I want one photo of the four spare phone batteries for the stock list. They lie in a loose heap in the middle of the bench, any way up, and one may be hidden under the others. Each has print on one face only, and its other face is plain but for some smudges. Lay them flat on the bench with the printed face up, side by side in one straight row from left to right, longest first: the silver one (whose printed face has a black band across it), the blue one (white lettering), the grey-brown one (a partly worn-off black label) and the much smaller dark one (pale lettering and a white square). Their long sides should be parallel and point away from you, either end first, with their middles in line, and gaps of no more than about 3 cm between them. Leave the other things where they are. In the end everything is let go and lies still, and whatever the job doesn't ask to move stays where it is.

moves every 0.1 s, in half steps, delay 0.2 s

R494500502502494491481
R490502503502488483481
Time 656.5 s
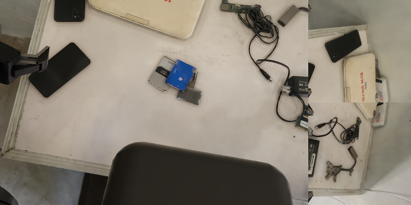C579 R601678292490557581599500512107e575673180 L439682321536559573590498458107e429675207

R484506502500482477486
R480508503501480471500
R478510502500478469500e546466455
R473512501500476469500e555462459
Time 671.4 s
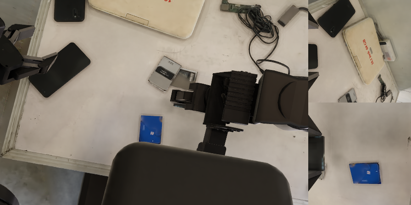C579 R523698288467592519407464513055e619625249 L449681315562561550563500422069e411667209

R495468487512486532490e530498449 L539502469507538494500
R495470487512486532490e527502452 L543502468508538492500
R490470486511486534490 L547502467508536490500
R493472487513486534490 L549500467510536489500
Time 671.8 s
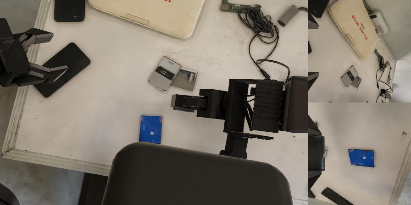C579 R521691285443579521419442498055e625623239 L457680309575556534539503408069e408665208

R495474489514488531490 L551498466513536486500
R495476487514490531490 L551498466514534484500
R495476487515490533490 L553498466516530481500
R495478487517490533490 L555498467515530479500
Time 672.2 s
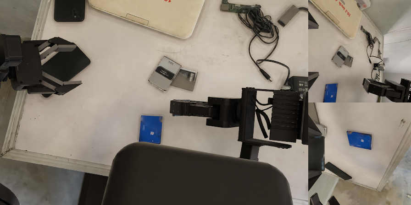C579 R518684282423560520437424483055e629623231 L468679302587547517514509401069e408665209

R495482489517492533490 L557498466517528477500
R496484491517492533490 L558496468519526477500
R496488491517492533490 L557496466518526475500
R496490491517494533490 L558496468518524475500
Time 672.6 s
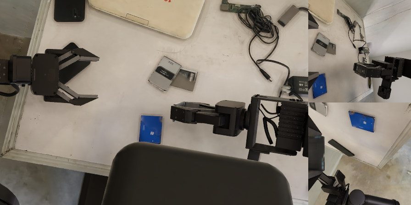C579 R516679279409536520459414468055e631624226 L479678295595532503496522402069e411668210

R496494491516496531490 L558496470520520472500
R496496493514496529490 L558494470519520470500
R497496495510498522490 L560496470517516471500e525514518
R497500497507500513490 L567494470518512473500e522512519
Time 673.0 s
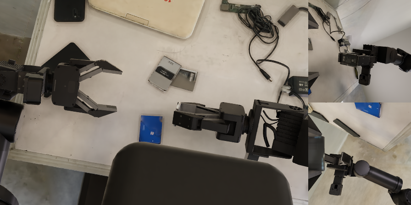C579 R515676278402511518482412455055e630628224 L490677288598515490485537408069e418672212

R498498499504500509490 L551498472512510482500
Re497512495 L550498477506506490500
Re498508494 L553498480
L552496478e496498501
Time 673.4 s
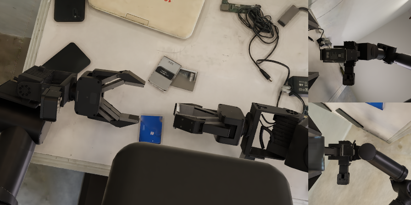C579 R515675277402500518491413451055e629631224 L501676283599501483485549414069e423674214

L541494481e485496504
L524500481
L522500488
L521500493
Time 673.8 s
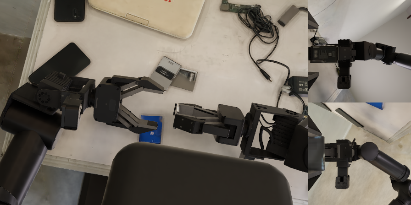C579 R515675277402500518491413451055e629631223 L510675279599500483486550415069e424674214

L521498493e488498511
L517496495e481496515
L513502493
L513500495
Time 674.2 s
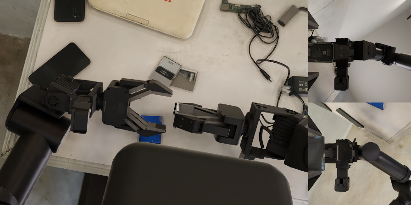C579 R515675277402500518491413451055e629631223 L514675278599499483486549414069e424674214

L512498497
L512496497
L512498497e490498511
L508498498e488498511
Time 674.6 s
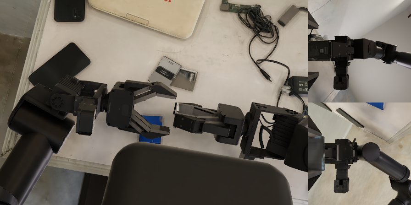C579 R515675277402500518491413451055e629631223 L516676277598500483485550414069e422674215

hold
hold
hold
L498500501501500498460
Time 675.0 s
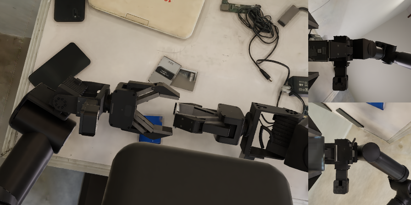C579 R515675277402500518491413451055e629631223 L517675277599500483485550414069e421674216

L496500501501500498460
L496502501500500500460
L498500501500500500479
L498500501500500500486
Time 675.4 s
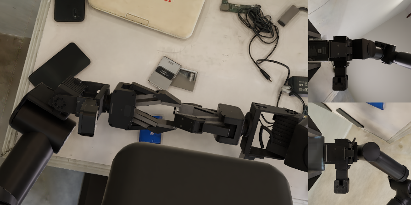C579 R515675277402500518491413451055e629631223 L517675277598499483485550415037e421674216

L498500501500500500486
L498500501500500500486
hold
R500500500500500500522
R500500500500500500522
R500500500500500500517
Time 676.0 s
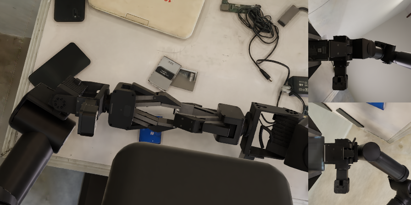C579 R515675277402500518491413451056e629631223 L516675277598499483485550415034e421674216

hold
hold
hold
hold
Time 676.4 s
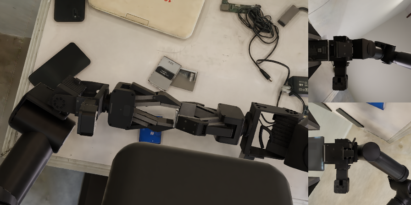C579 R515675277402500518491413451075e629631223 L516675277598499483485550415034e421674216

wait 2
R526502495 L492504502505500505490
R549502491 L482510503509500510490
R568508493501502496500 L488510501514500515490
R575508493500502494500 L498508499518502520490
R567506495498500494500 L504504499515502517490
R567508495496500486500 L504504501515502517490
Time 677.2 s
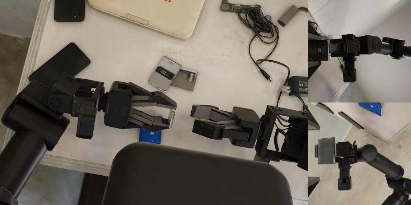C579 R524676275402500518491413451075e632627218 L514678277598509483480555419034e419673217

R571508496496502478500 L506506500515502519490
R572506498498502476500 L506502498517502518490
R572504498498500476500 L508504498517504518490
R574506499498500476500 L510506497517506518490
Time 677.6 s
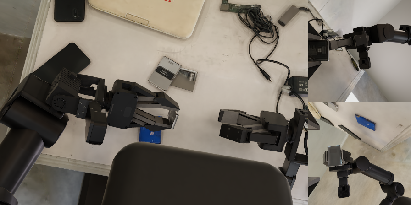C579 R538678273402512517481413454075e634619211 L515679277596524483472560425034e417672218

R570506500500502475500 L512506497517506516490
R570508500497502474500 L514506496517506518490
R572506500497500472500 L514508496518508522490
R561504503498500478500 L514504496515506517490
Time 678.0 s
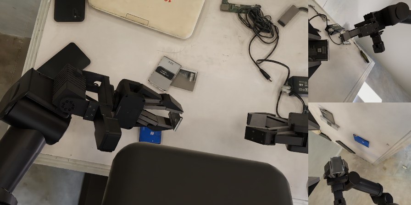C579 R552680272406529517467417456075e636613205 L517682277591539484461564434034e416672221

R561504503497502474500 L515506496517508518490
R568510499496500468500 L519512493519510526490
R559504503498500468500 L523510494522512527490
R543502505499502471500 L526510495522514527490
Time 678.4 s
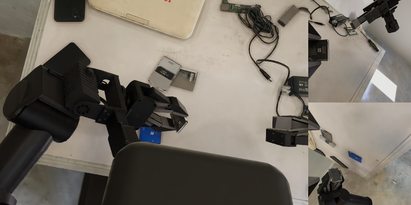C579 R565683271413547515451423459075e636608201 L519685276582555485447564444034e418673225

R526498504499500480500 L528512495522516527490
R517498502498500486500 L530510494521516526490
R507496502500500492500 L530510494519516526490
R501496502 L530512494517516527490
